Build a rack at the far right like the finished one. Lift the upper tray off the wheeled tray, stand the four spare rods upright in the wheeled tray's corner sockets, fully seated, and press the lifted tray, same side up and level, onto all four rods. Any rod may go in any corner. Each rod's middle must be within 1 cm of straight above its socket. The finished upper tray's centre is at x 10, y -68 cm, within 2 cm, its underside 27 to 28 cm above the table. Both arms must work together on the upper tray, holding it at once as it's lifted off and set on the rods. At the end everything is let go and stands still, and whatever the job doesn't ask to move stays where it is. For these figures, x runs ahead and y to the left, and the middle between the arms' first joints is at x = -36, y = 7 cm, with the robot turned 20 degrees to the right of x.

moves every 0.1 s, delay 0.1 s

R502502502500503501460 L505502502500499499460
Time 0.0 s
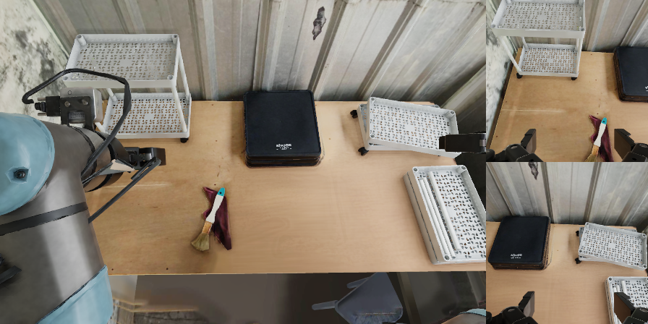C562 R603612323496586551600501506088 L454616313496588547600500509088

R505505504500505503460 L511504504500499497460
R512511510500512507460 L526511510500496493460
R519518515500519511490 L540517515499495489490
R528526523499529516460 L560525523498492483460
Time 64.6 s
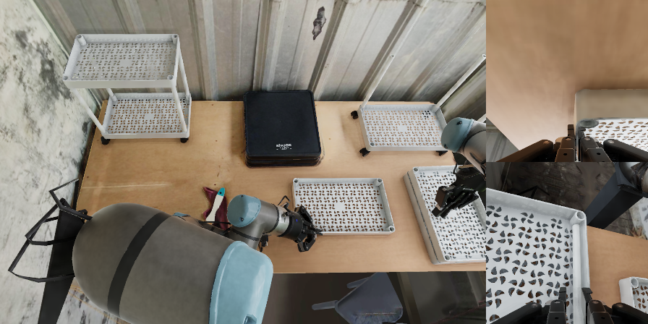C562 R649707319472585456406466494020 L563717307574567502498500600004

R498512500
R500508500500501492500
R502504500500501483500
R504502500501500478500
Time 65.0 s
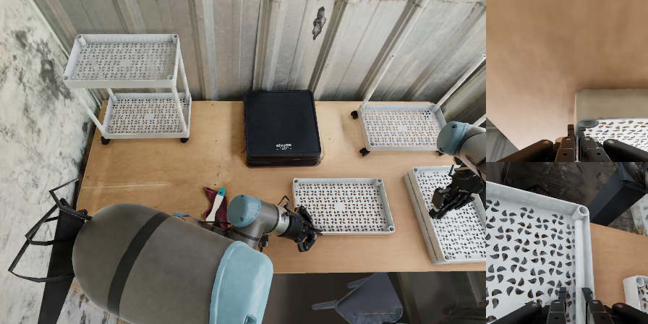C562 R649710319473586456405468495020 L563717307574567502498500600004

R506499501501500476500
R507499501501500480500
R508499501501500483500
R506498500501500493500
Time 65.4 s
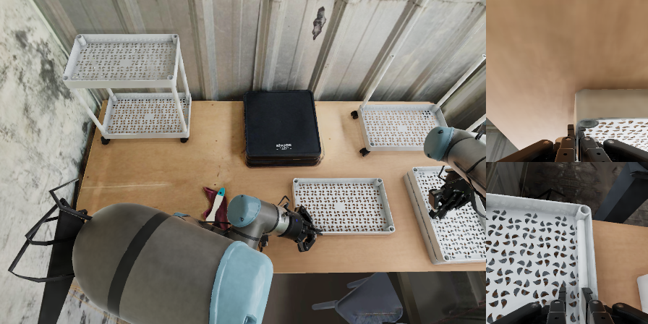C562 R650710319489590457401485495021 L563717307574567502498500600004

R504496500500500501500
R499496500500500514500
R495497500499500525500
R493499500499500525500
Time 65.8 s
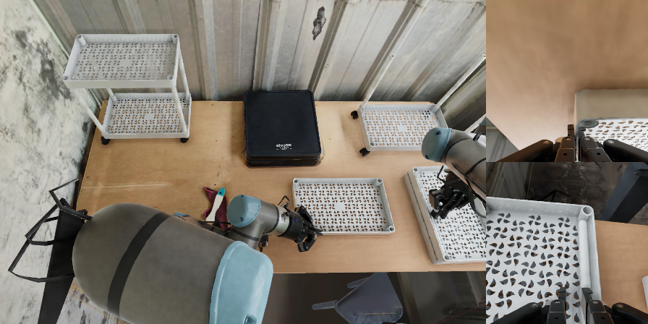C562 R650710319490590457401486494020 L563717307574567502498500600004

R493502501499500521500
R495504501500501514500
R497506501500501508500
R500504501501501496500
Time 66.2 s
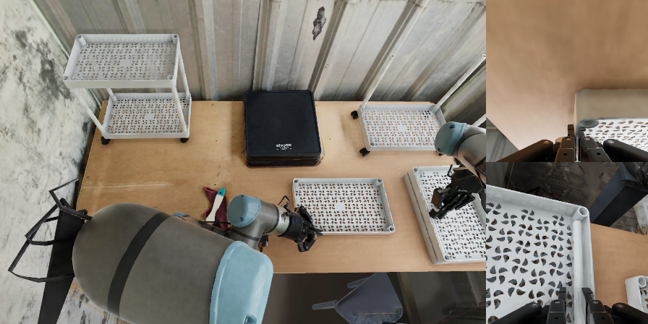C562 R649710319474586456405469495020 L563717307574567502498500600004

R503502501501500484500
R508500501501500479500
R512499501501500476500
R514499501501500480500
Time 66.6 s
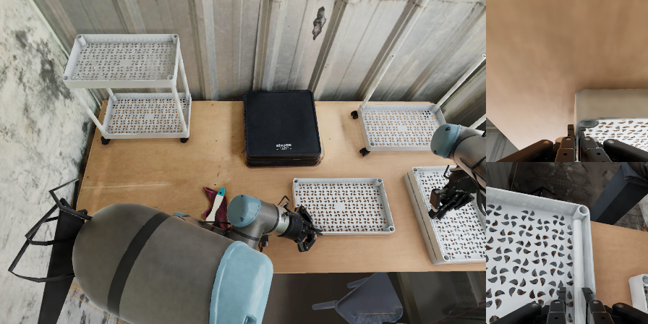C562 R649710319481588456403476495021 L563717307574567502498500600004

R515499501501500484500
R512498500501500493500
R508496500500500501500
R501496500500500514500
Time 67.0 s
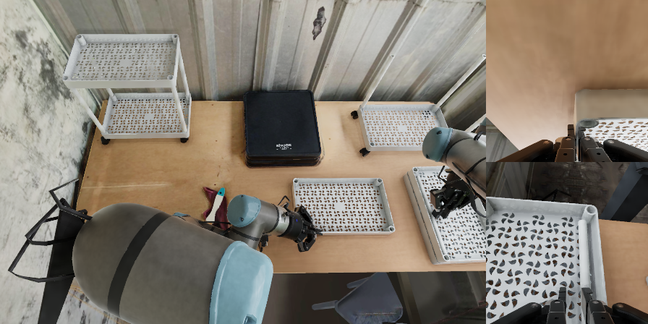C562 R652710320493590457401490495021 L563717307574567502498500600004

R496496500499500524500
R495498500499500523500
R496499501499500517500
R498499501500500511500
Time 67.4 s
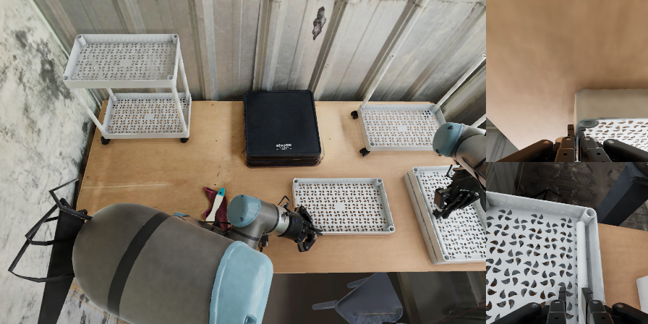C562 R652709319481588456403476495020 L563717307574567502498500600004

R500499501500500505500
hold
hold
hold
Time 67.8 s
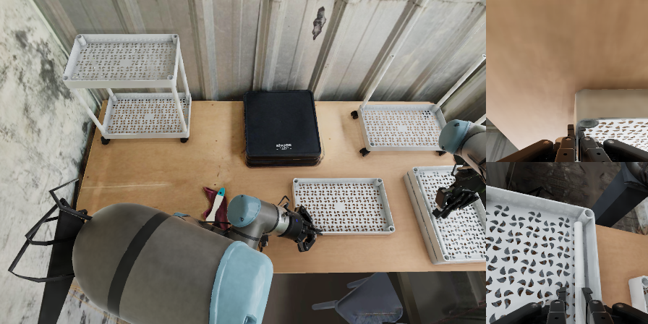C562 R651709319475586456405470495020 L563717307574567502498500600004

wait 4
R497500500
R494500500
R492499500500500499500
R490499500
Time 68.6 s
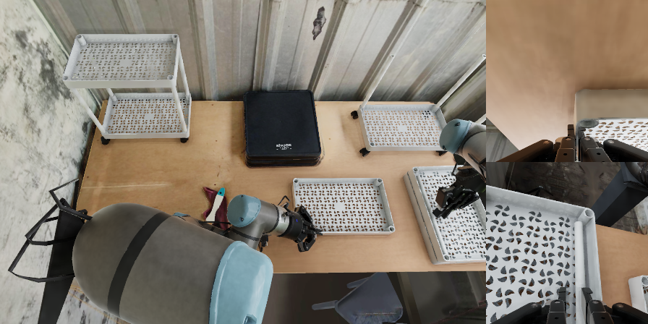C562 R651709320475586456405469495020 L563717307574567502498500600004

R491501500
R494504500
R496506500
R497506500
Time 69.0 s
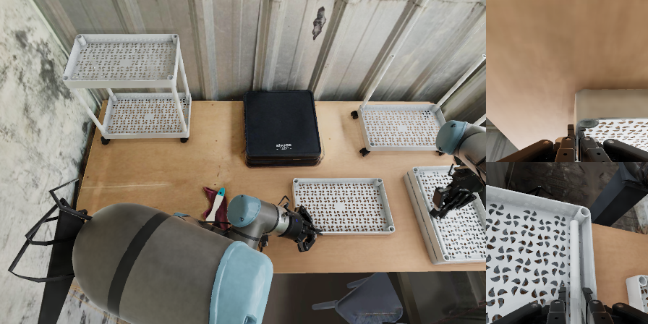C562 R649709320475586456405470495020 L563717307574567502498500600004

R502506500501500495500
R506505500500500491500
R510503500501500484500
R512501500501500477500
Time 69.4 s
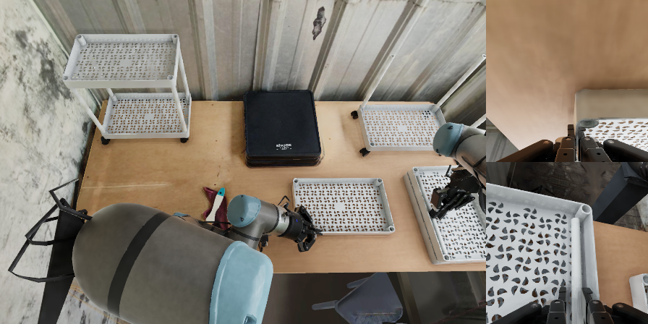C562 R650711320478587456404473495021 L563717307574567502498500600004

R509501500501500475500
R504502500501500475500
R501502500501500482500
R499503500501500488500
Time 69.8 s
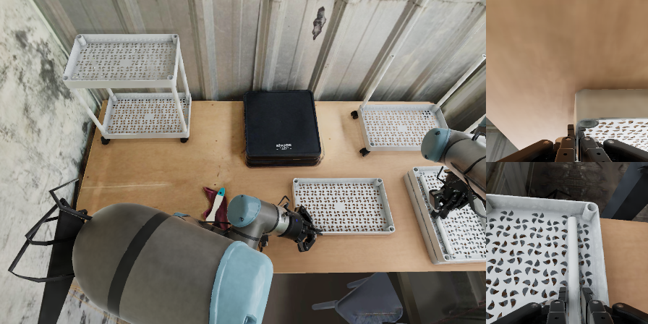C562 R652711320495590457400492495020 L563717307574567502498500600004

R498502500501500493500
R498502500501500497500
hold
hold
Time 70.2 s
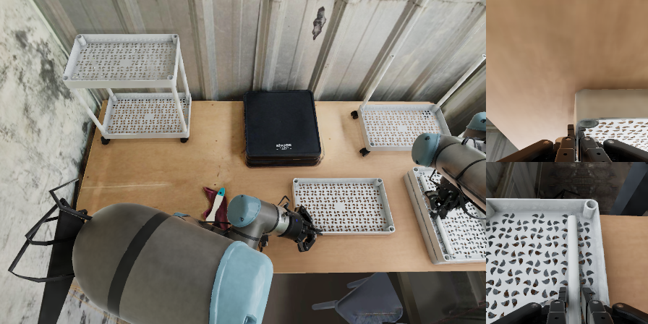C562 R652712320502591458400500495020 L563717307574567502498500600004

hold
hold
hold
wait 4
R500500500500500500480
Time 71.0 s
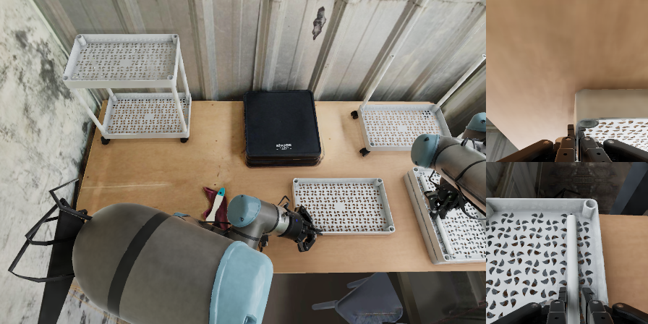C562 R652712320502591458400500495020 L563717307574567502498500600004

R500500500500500500480
R501500500500500500480
hold
R501500500500500500488
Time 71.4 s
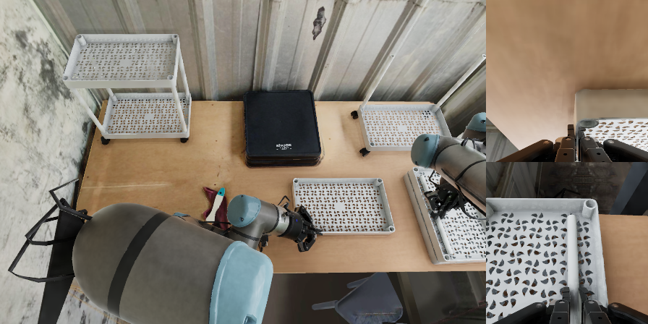C562 R652712320502591458400500495013 L563717307574567502498500600004

R500500500500500500488
R500500500500500500488
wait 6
R500497500
R500494500
R500481501
R500469503
R497455512506501503490
R494445521510503506490
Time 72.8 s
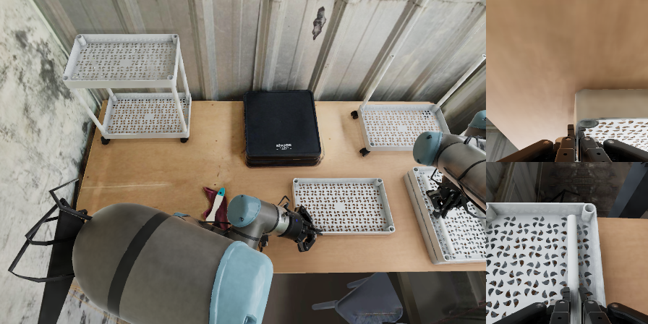C562 R652709320502591458400500495012 L563717307574567502498500600004

R489444537520505511490
R485445550527507515490
R482450561534509518490
R480453568539510521490
